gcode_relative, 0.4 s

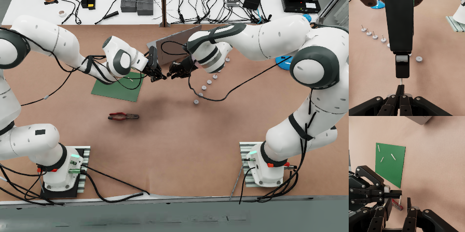R 410 -38 184, 0 70 -71, -2 -71 -70, 31. L 414 -1 160, -4 -70 -71, -100 4 2, 2. Camera -222 -25 1076, 40 -3 -91, -3 -100 2

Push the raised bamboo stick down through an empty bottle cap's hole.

T1 G91 G1 X-0.1 Y0.4 Z-0.2 A0.0 B0.0 C0.0 S32.1
T2 G91 G1 X-0.5 Y-0.9 Z0.3 A-0.1 B0.0 C0.3 S0.0
